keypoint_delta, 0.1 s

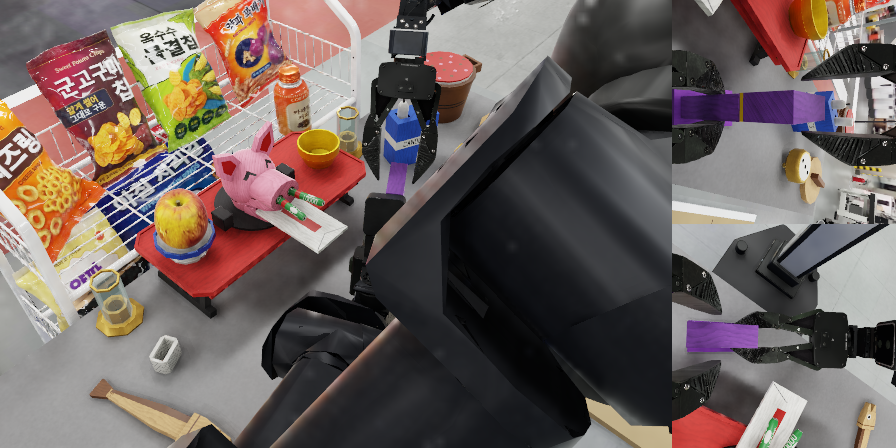R 89 584 677, -8 86 -50, -99 -1 15, 49. L 84 671 641, 16 42 89, 98 1 -18, 25. Camera 726, 0 71 70, 100 0 0

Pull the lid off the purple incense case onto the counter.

R499506497463500506542501494 L500500500475500505524500496
